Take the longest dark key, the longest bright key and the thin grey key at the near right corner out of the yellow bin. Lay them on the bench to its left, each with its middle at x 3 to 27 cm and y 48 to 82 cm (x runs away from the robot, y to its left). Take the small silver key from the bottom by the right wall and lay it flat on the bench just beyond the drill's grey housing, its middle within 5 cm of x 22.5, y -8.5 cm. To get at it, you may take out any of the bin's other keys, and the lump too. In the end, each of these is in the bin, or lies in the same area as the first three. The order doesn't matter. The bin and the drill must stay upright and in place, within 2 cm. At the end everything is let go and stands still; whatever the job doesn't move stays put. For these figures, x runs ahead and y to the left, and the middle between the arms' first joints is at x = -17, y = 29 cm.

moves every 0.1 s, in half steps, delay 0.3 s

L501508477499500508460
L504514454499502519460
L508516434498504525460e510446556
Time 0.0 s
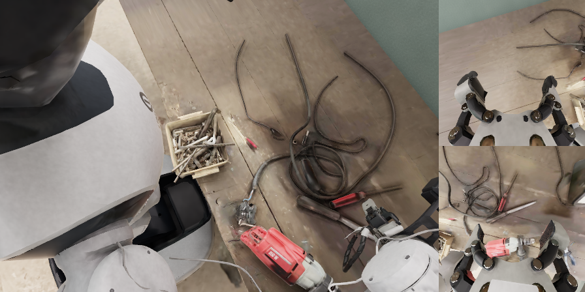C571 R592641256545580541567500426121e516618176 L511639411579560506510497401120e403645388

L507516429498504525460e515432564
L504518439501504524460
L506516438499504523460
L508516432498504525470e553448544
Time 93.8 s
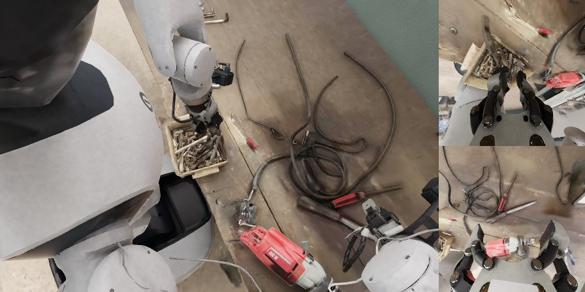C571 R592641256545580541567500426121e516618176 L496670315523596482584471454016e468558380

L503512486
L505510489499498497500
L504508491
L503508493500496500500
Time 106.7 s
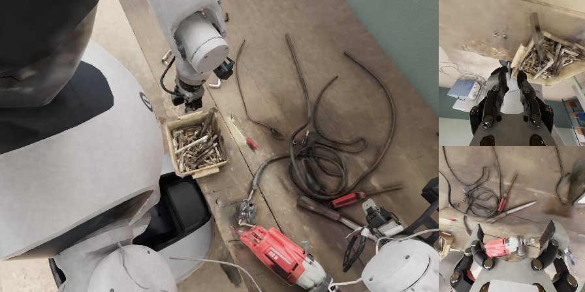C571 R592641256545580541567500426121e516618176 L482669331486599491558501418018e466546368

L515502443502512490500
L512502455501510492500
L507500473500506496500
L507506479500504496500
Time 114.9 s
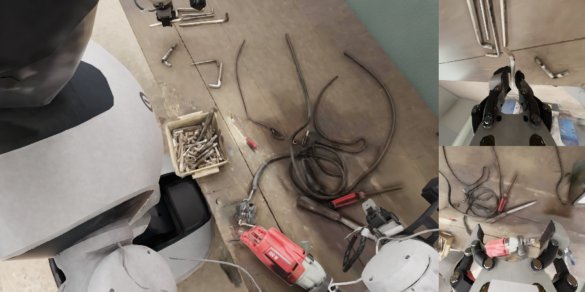C571 R592641256545580541567500426121e516618176 L462678413496598521516522404009e441547390

L503520499
L502516501
L503512499
L504512502
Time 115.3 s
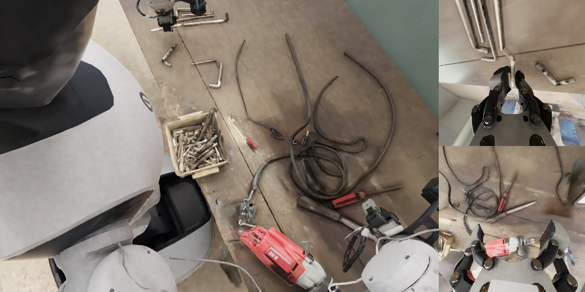C571 R592641256545580541567500426121e516618176 L462683413496598521516522404009e443551393

L504512502
L502512501
L503508499
L504504500
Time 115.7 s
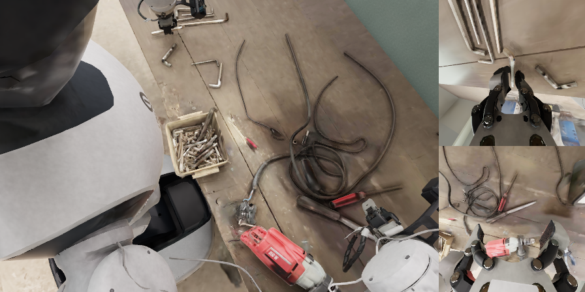C571 R592641256545580541567500426121e516618176 L462686414496598521516522404009e444553394

L504500502
hold
hold
L502500501501500498514
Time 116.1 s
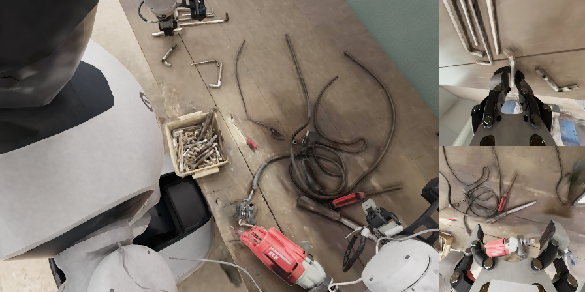C571 R592641256545580541567500426121e516618176 L462687413496598521516522404009e444554395

L502500501501500498507
L500500500500500500505
hold
hold
hold
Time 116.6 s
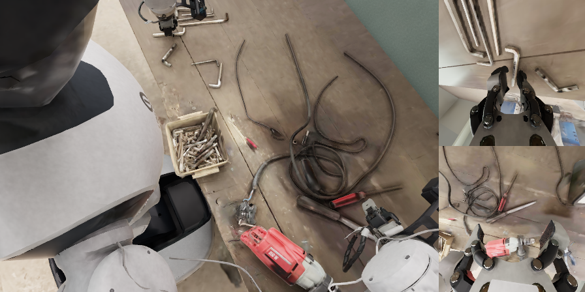C571 R592641256545580541567500426121e516618176 L462687414496598522516522404016e444554395

hold
L500472500
L500444500
L506416490499498497500
L510404476499494497500
L516434455497492497500
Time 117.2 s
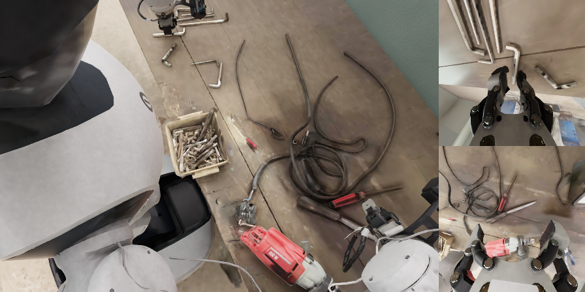C571 R592641256545580541567500426121e516618176 L462682413496598521516521404016e441550392

L521470439495490496500
L520486430494488498500e484498502
L521492429494488498500e490506509
L523498423493490495500
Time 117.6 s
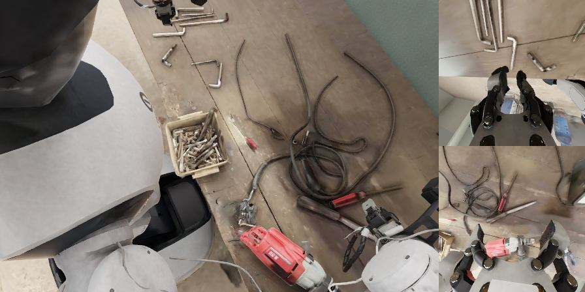C571 R592641256545580541567500426121e516618176 L464669407496598519522519404016e436541386

L520502424493490497500
L513502453494494498500
L513502453496494498500
L514502439494490498500
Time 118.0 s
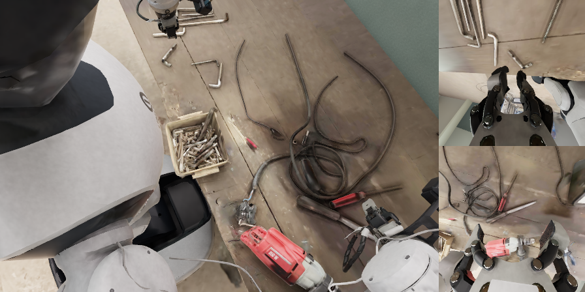C571 R592641256545580541567500426121e516618176 L468668391496599514532515406016e435542387

L519502423493490497500
L513502453496494498500
L513502453496494498500e513516512
L514502439494488498500
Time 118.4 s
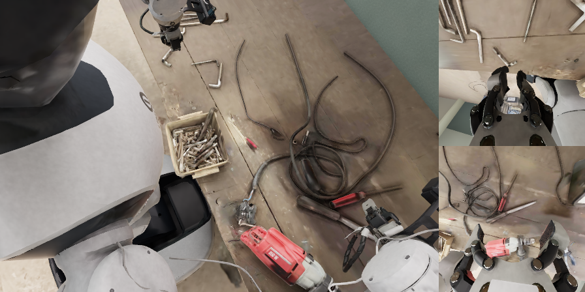C571 R592641256545580541567500426121e516618176 L471668380497599511539511409016e437544389

L519502423493490497500
L511502453496496498500
L510502454496496498500e532496481
L514502441494488498500e543492474
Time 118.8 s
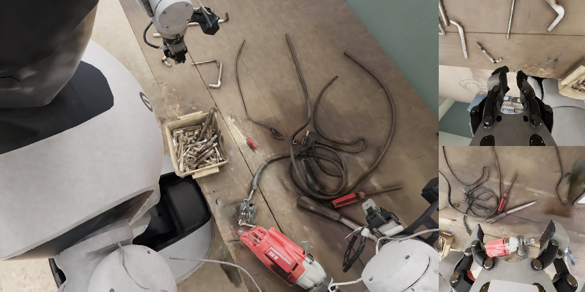C571 R592641256545580541567500426121e516618176 L474668370498600508545508411016e440547390

L518502430494490498500
L511502457
L512502455496496498500
L515502441494488498500e543490459
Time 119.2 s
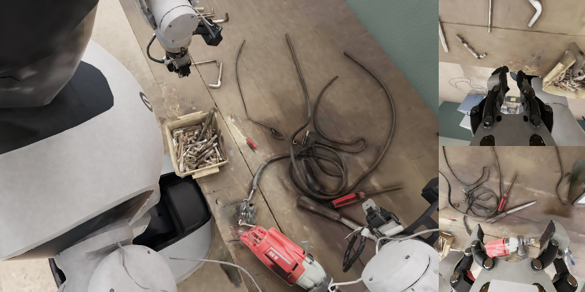C571 R592641256545580541567500426121e516618176 L476668359499600504552504414016e446547388

L519502428494488498500e552486448
L515500463
L514500456497496497500
L516500440494490498500
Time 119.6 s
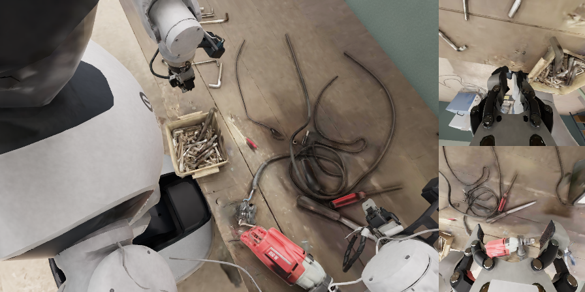C571 R592641256545580541567500426121e516618176 L479669346500600500559500419016e454548383

L519500428494490498500e542498457
L512502455496494498500e525494465
L511502457496494498500
L515500441496490498500
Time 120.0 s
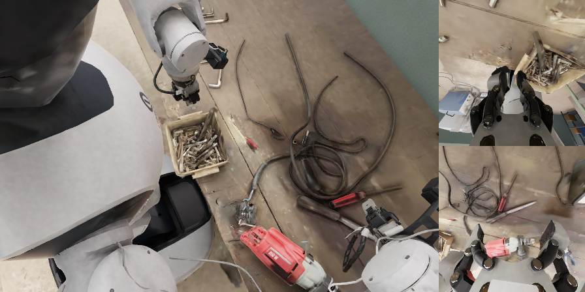C571 R592641256545580541567500426121e516618176 L482669335501600497564497423016e461547377

L521500429495490496500
L514502456497494497500
L511502457496494498500
L513502447496492498500
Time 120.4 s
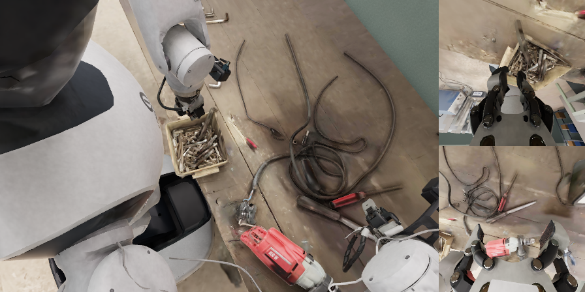C571 R592641256545580541567500426121e516618176 L485669326503600495569494427016e466547371

L514502445494492498500
L512504455496494498500e521514485
L506502474
L501510481498498499500
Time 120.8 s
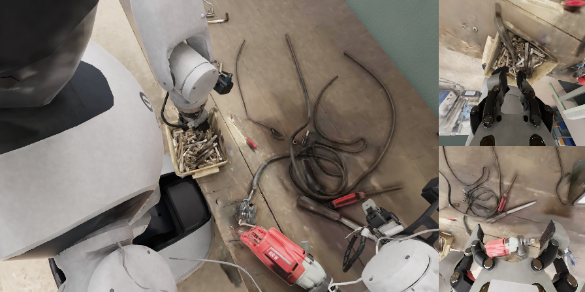C571 R592641256545580541567500426121e516618176 L487669316505600492573491432016e470548365

L502516486
L502518486
L503514488500498500500
L502512490
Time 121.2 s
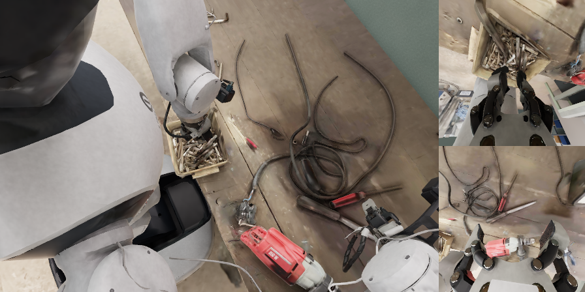C571 R592641256545580541567500426121e516618176 L489671311506599491575489434016e474551362

L501510492
L499510491497498501500
L501510492
L500510494
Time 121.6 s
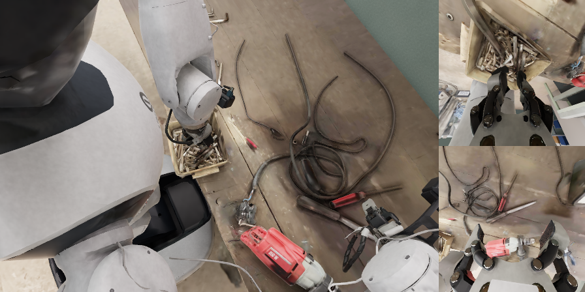C571 R592641256545580541567500426121e516618176 L489674309506599491575489435016e476553360

L499506497
hold
hold
hold
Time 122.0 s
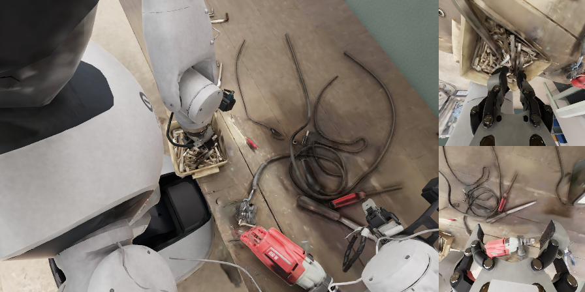C571 R592641256545580541567500426121e516618176 L490675307506599489576489436016e477554360

hold
L500504500500498500494
L503508499500496500494
L504512500
L506512502500496500500
L504510502
L500510500
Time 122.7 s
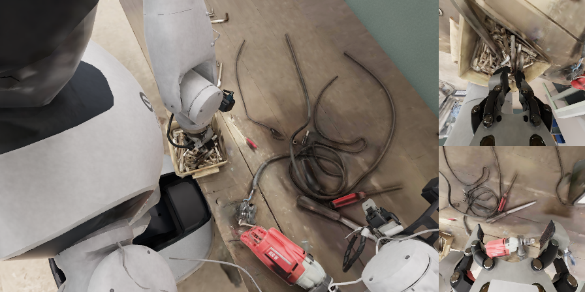C571 R592641256545580541567500426121e516618176 L490676307506599490577489437011e478555360

L501510498
L500510500
L500512500
L500510500
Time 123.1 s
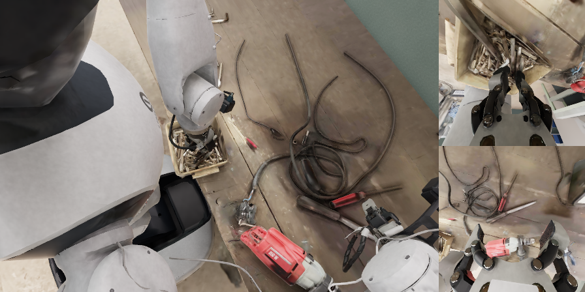C571 R592641256545580541567500426121e516618176 L490678307506599490578489438010e479556359

L500510500
L503510499
L500510500
L500506500
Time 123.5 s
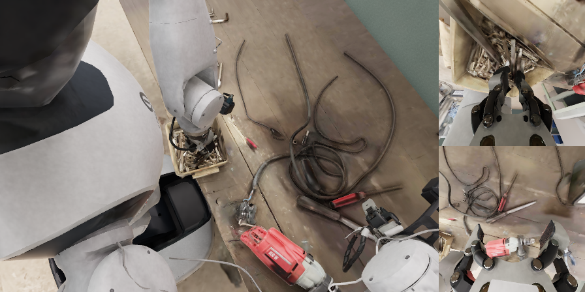C571 R592641256545580541567500426121e516618176 L490680307506599489578489438010e480558359

hold
hold
hold
hold
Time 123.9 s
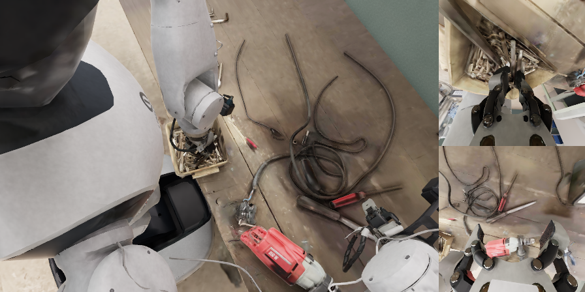C571 R592641256545580541567500426121e516618176 L490682307506599489578489438010e481559358

L502500501500500500489
L502500501500500500489
L500500500500500500494
L500500500500500500494
L500500500500500500494
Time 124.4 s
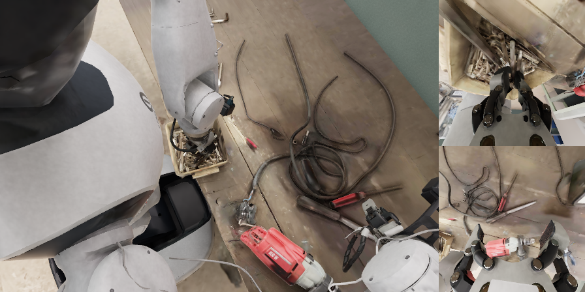C571 R592641256545580541567500426121e516618176 L491682307506599490578488438006e480558359

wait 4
L500476500
L500450500
L500432506500498500494
L498426516502496501494
L492452540504490502494
L486478559503484503494e463484548
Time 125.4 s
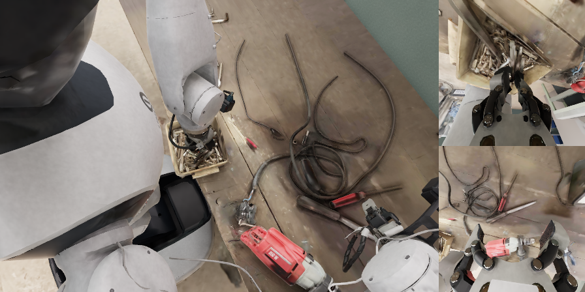C571 R592641256545580541567500426121e516618176 L490676308505599490578490438006e478555360

L481492568504482506494e468494552
L481496568504482506494
L480498570506482507494
L481498572506482507494
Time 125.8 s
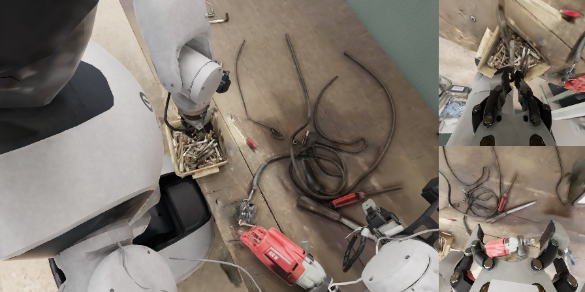C571 R592641256545580541567500426121e516618176 L488668318503600493584494446006e469548368

L482498570504482506494
L480498570504480506494
L480500570506480507494
L481508568506482507494
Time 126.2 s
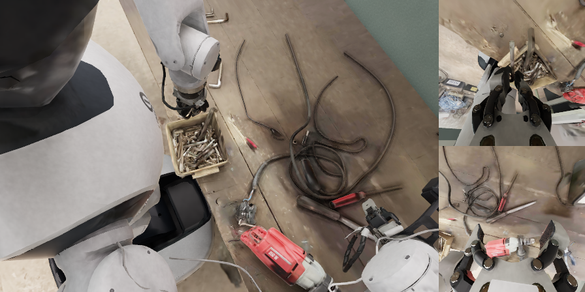C571 R592641256545580541567500426121e516618176 L484667332499600497590500456006e462547375

L483518569505482504494
L483520562504484506494
L487540542502488505494
L493552523501492503494
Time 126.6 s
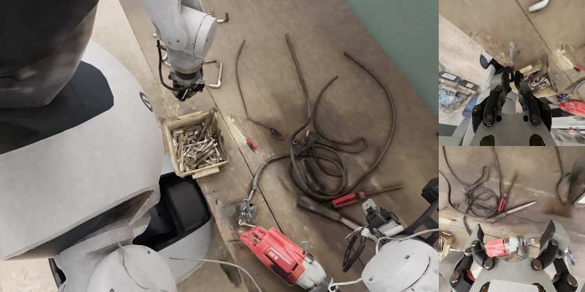C571 R592641256545580541567500426121e516618176 L481669346495600501595505468006e458548381

L492552514
L495540511501496503494
L496532505
L497528501e513526510
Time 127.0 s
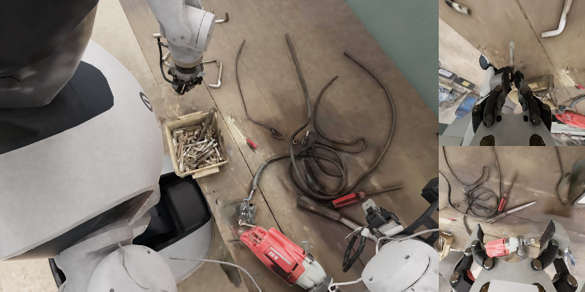C571 R592641256545580541567500426121e516618176 L479677352493600502596507474006e458553385

L498524499e509524510
L502518496
L503514497
L503512499
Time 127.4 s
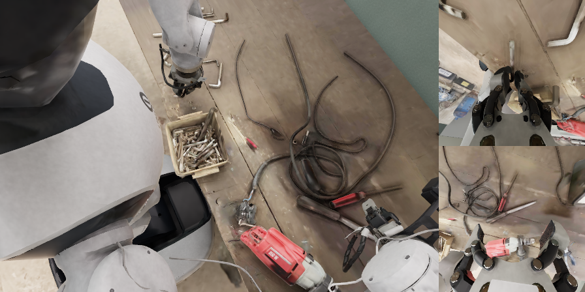C571 R592641256545580541567500426121e516618176 L478684353492600502597509476006e462558386

L503512499
L503512499
L500512500
L500508500
